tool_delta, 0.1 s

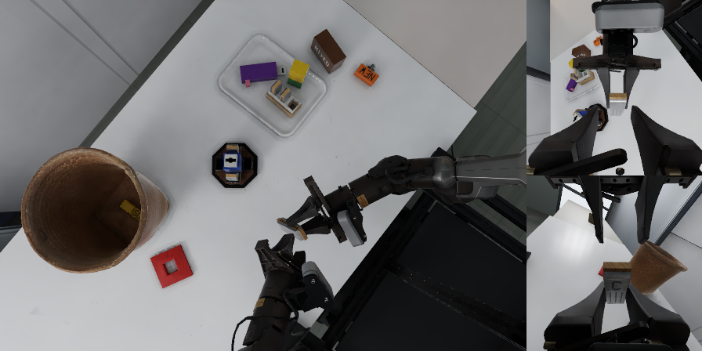R 69 715 -53, -87 20 -46, -50 -44 75, 26. L 59 655 -90, 31 70 64, 48 46 -74, 44. Camera 938, 0 100 7, 100 0 0

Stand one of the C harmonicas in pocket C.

R500500500500500500474 L499502498499499501500
